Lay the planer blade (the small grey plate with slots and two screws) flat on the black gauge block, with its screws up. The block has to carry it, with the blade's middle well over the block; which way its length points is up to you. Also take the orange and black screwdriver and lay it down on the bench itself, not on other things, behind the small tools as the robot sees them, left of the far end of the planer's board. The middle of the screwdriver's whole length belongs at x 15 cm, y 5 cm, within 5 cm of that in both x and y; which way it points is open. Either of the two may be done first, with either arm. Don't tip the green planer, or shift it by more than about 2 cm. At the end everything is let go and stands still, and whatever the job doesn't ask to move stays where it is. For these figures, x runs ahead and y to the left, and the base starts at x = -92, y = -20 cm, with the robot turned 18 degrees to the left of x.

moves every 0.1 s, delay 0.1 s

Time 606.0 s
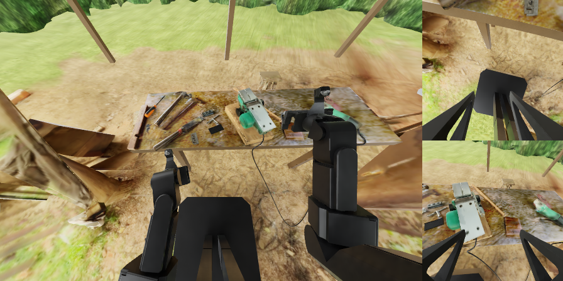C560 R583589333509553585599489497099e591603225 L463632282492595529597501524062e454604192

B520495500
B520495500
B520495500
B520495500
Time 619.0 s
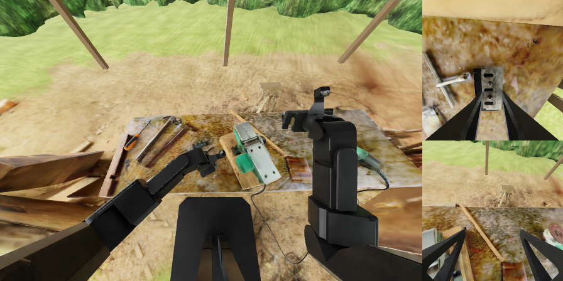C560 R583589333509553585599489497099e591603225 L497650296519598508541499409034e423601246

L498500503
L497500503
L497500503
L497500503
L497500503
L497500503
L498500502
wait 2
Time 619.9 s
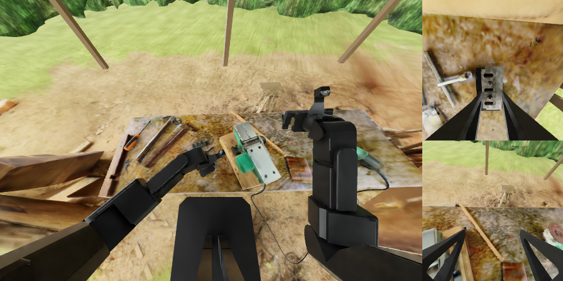C560 R583589333509553585599489497099e591603225 L496650296519598508542499409034e422601247

hold
L500500500500501500514
L500500500500501499512
L499499501500500500511
hold
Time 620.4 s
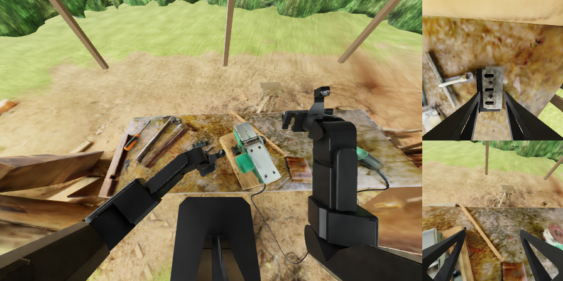C560 R583589333509553585599489497099e591603225 L496650297520598509541500409044e422600247

hold
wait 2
L500487499
L500474499
L488459508502497498500
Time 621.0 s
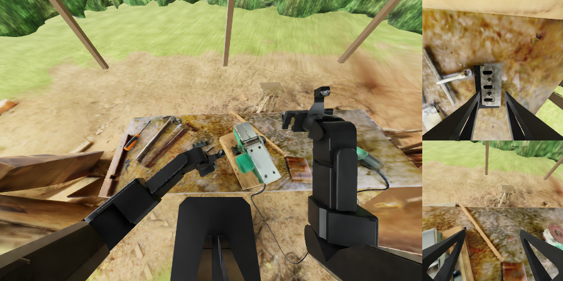C560 R583589333509553585599489497099e591603225 L495649295517598506541498409044e421600247

L475451516503494497500e471482510
L449466526504490499500e454473508
L435483529504489500500
L432494525501486500500
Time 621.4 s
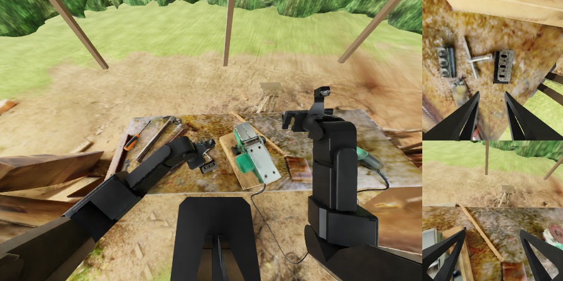C560 R583589333509553585599489497099e591603225 L482635302518598509549499413044e410593250

L432497525501486501500
L432500523500486501500e461467496
L428502522499485501500e462464497
L424500525500486503500
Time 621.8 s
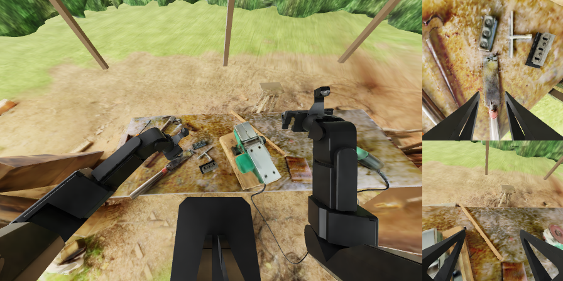C560 R583589333509553585599489497099e591603225 L456634311518597513565498424044e395582247

L430499526500485501500
L431498527500485501500
L428498528500485501500
L425498528500485501500
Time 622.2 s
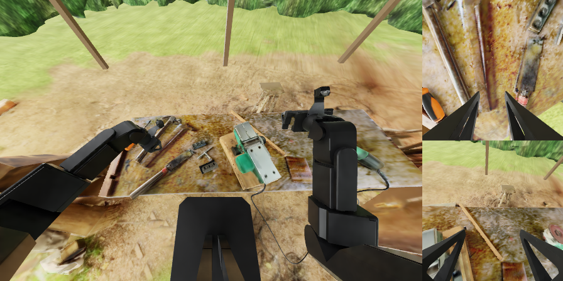C560 R583589333509553585599489497099e591603225 L429634321514598516578499437044e385572246

L425498526499484501500
L426498526499484501500
L427499526500484500500
L445516522500487500500
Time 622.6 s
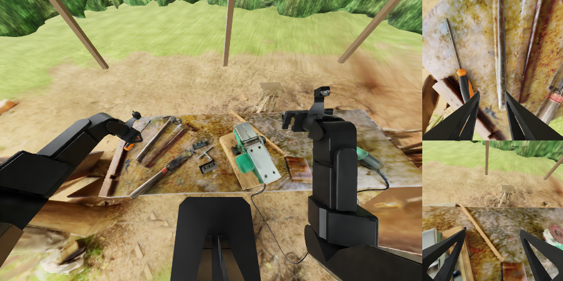C560 R583589333509553585599489497099e591603225 L402633332510598518588499452044e382565249

L463533517499490500500
L487529506498495499500
L505518499497498499500
L505506498
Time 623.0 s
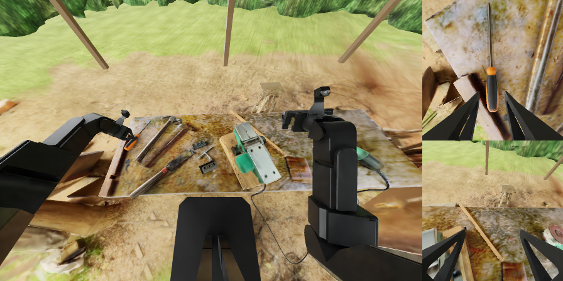C560 R583589333509553585599489497099e591603225 L387640338508598519593500462044e384564256

L505503499
L504503499
L505503499
L504502499
L505503499
L504503499
L504503499
L505503499
L505502499
L505502499
L504503499
L504503499
L504503499
L505502499
L505502499
L505503499
L504503499
L504503499
L505503499
L505502499
L505503499
L504503499
L502509501500499499500
L501516503500496499500
L502523503499497500500
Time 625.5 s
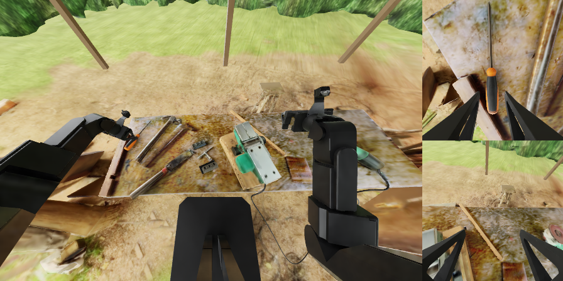C560 R583589333509553585599489497099e591603225 L387641338508598520593500464044e384565257

L507527504
L507522503
L506517502
L504512500
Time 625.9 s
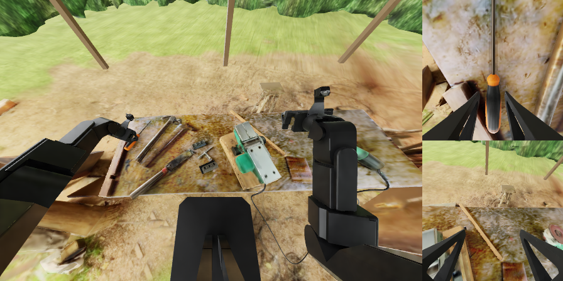C560 R583589333509553585599489497099e591603225 L387649340507598520594500466044e388567261

L505508501
L506505501499500499460
L506504501499500499460
L506503501500501499470
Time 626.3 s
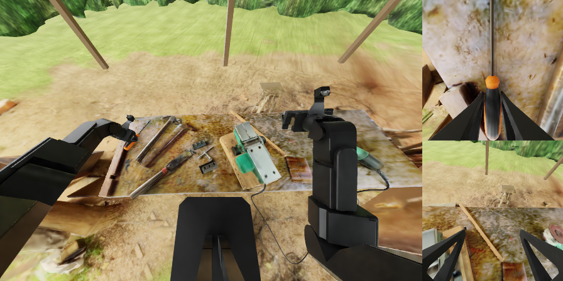C560 R583589333509553585599489497099e591603225 L387651340507598519594500466029e389567262

L506503500500501499473
L506503500500501500473
L506503500500501500473
L507492499
L506480499
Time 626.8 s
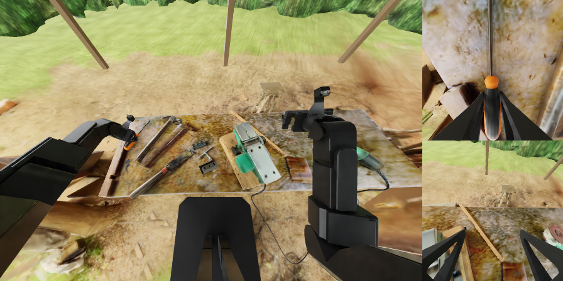C560 R583589333509553585599489497099e591603225 L387650340507598519594500466028e388567262

L505463497
L498451492
L498467495
L504487500503502500490
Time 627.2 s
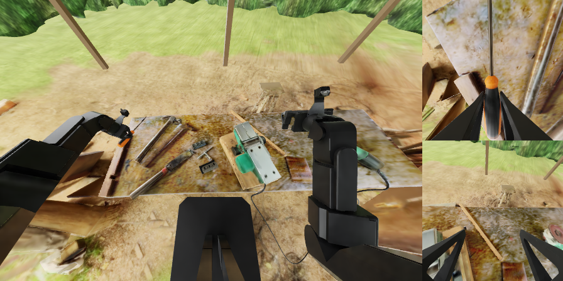C560 R583589333509553585599489497099e591603225 L386637338506598518594500466028e384564257

L510502500
L510503499
L509504499
L509503499
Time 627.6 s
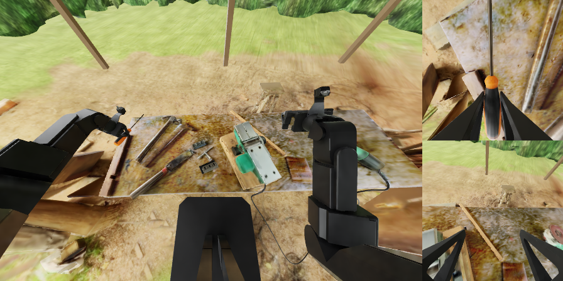C560 R583589333509553585599489497099e591603225 L385634338506598519594501466028e382563255

L509503499
L509503499
L509503499
L509503499
L507503499
L503501500
hold
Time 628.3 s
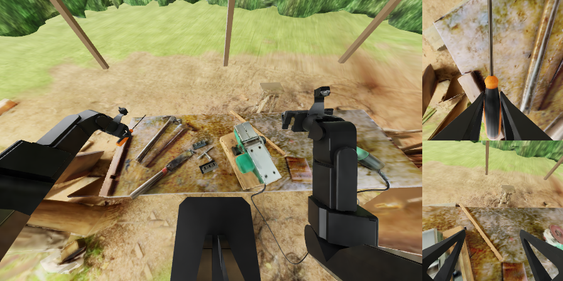C560 R583589333509553585599489497099e591603225 L387635338507598519594500465028e383564255

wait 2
L515499503500503499490
L529500505500506499490
L553500511501511499490
L566501513500514500490
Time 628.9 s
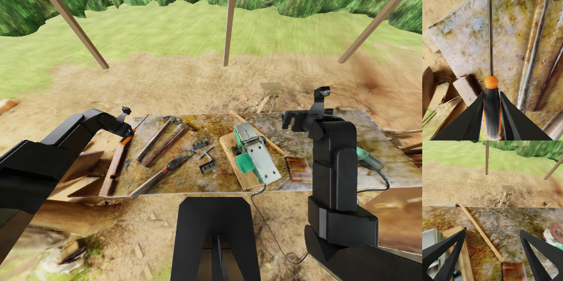C560 R583589333509553585599489497099e591603225 L393635339509598519592499461028e385565256

L574500514500516500490
L572497518502516500490
L568492520503515500490
L567493518501514500490
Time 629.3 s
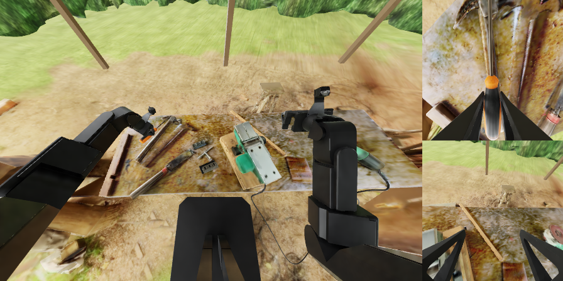C560 R583589333509553585599489497099e591603225 L420637343512598515583499444028e393572263

L569495517501515500490
L569495518502515500490
L567495517501515500490
L565497517501514500490
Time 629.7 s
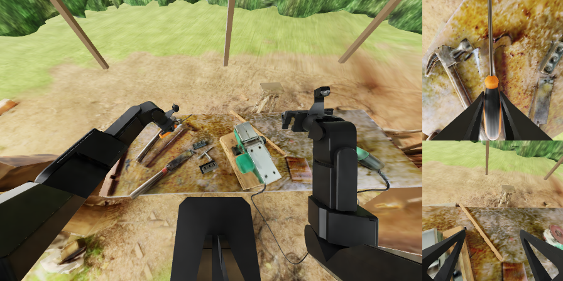C560 R583589333509553585599489497099e591603225 L448637348516598514570499429028e405576273

L563499517500513501490
L561500515499513501490
L561500516500513502490
L560499517500513502490
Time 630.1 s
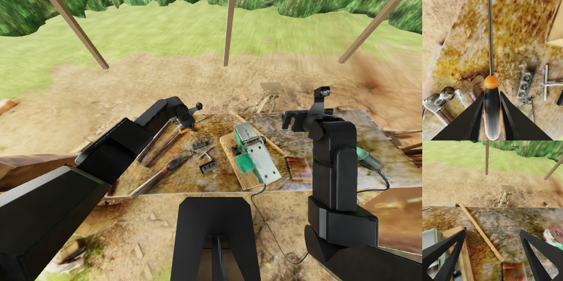C560 R583589333509553585599489497099e591603225 L475636353519598511554498416028e421576286

L557506515500512501490
L550513515500511502490
L524528508498505503490
L502538505498500504490
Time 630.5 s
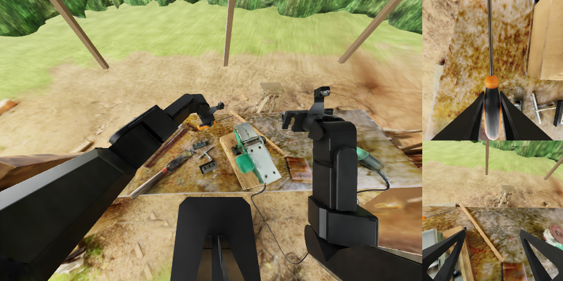C560 R583589333509553585599489497099e591603225 L500639358524597509538499408028e439572297

L486534501498498505490
L483522501498498505490
L491508504
L495503505
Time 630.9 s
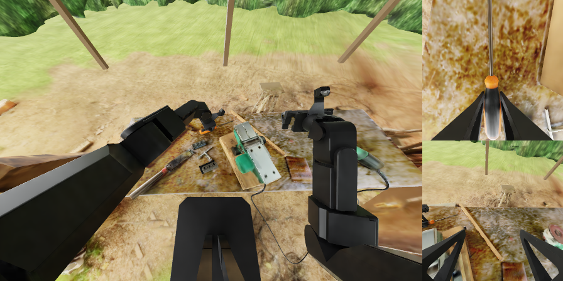C560 R583589333509553585599489497099e591603225 L500650358522597507539498408028e447571299

L496502504
L495502502
L494502502
L495502501
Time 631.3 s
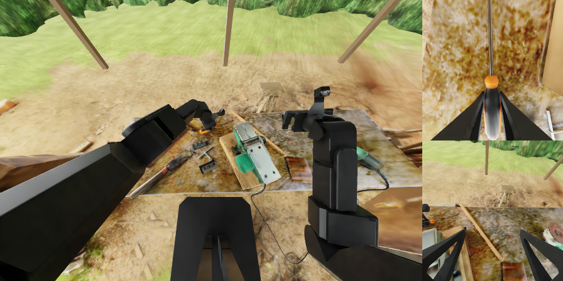C560 R583589333509553585599489497099e591603225 L500650358522597507539498408028e448570300

L494502501
L494502501
L495502501
L495502501
L494502501
L495502501
L495502501
L494502501
L495502501
L494502501
L495502501
L495502501
L494502501
L495502501
L495502501
L495502501
L494502501
L494502501
L494502501
L495502501500500502523
L494502501500500502523
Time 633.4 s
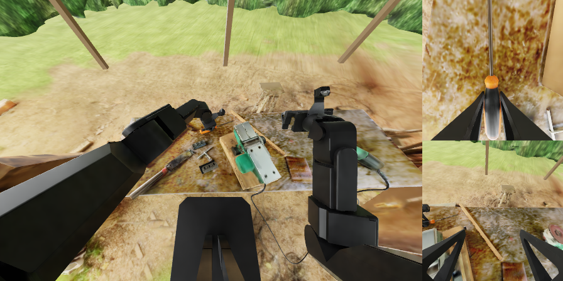C560 R583589333509553585599489497099e591603225 L500650358522597507538498408028e448570300

L494501501500500502520
L496500501
L497500502
L497500501
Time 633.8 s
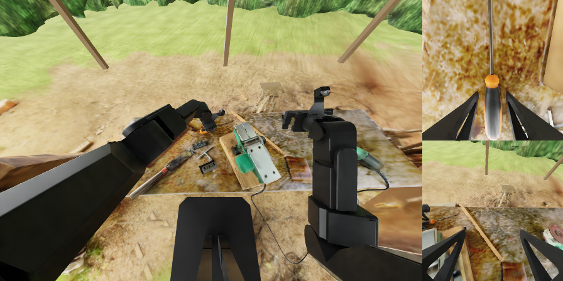C560 R583589333509553585599489497099e591603225 L499651358521598507538498408049e447570300

L496500501
L495489501
L493478500
L495461499
L492457493
L497458483502500497500
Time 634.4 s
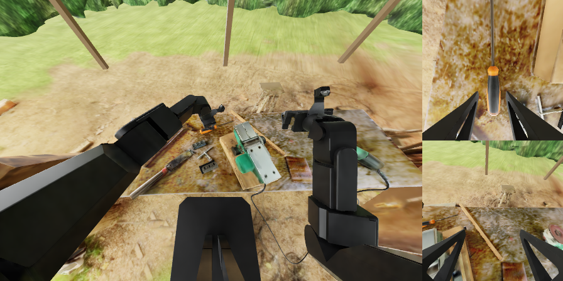C560 R583589333509553585599489497099e591603225 L497641357517598506539498408049e442571298

L505458476502501497500
L510461468502502497500
L511463467503502497500
L507477479502502497500
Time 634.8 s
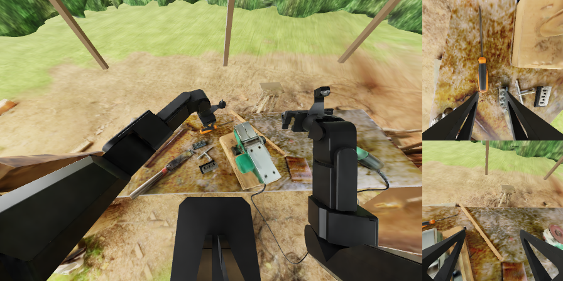C560 R583589333509553585599489497099e591603225 L497626348517598506540499408049e433577291

L502490492502501498500e490497499
L497498500e492493502
L493500500
L497495503
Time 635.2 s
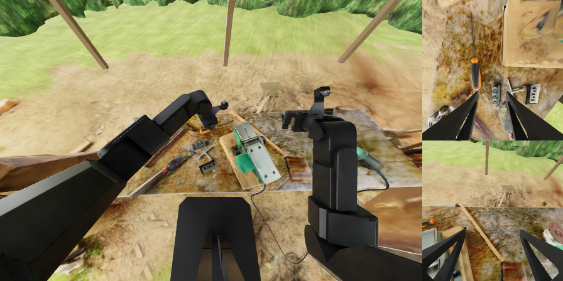C560 R583589333509553585599489497099e591603225 L499623343519598506539498408049e430578289

L497495503
L497495502
L498495502
L497496502
L497496502
L497496502
L497496502
L497496502
L497496502
L497496502
L498498502
hold
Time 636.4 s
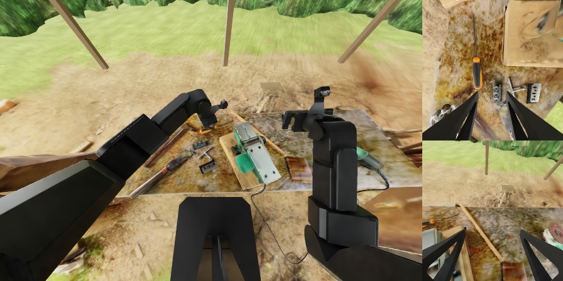C560 R583589333509553585599489497099e591603225 L498622344519598507539499408049e429577289

hold
hold
hold
hold
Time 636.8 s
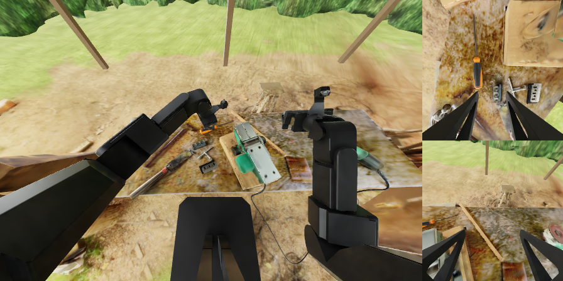C560 R583589333509553585599489497099e591603225 L498622344519598508539499408049e429577289

hold
hold
hold
hold
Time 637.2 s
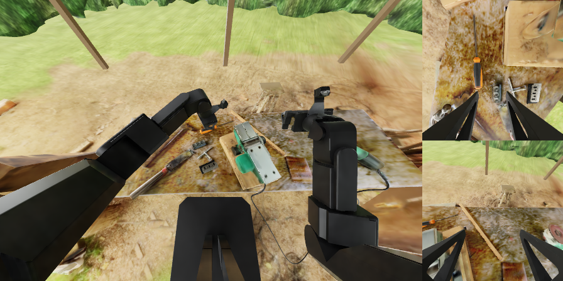C560 R583589333509553585599489497099e591603225 L498622344519598508539499408049e429577289

hold
hold
hold
hold
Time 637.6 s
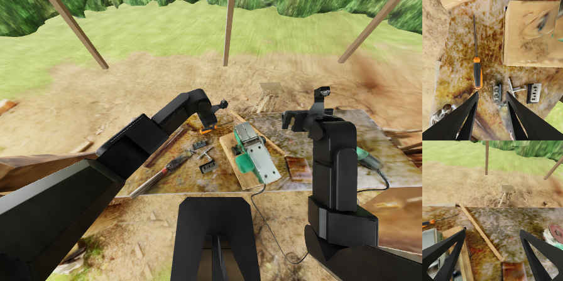C560 R583589333509553585599489497099e591603225 L498622344519598508539499408049e429577289

done
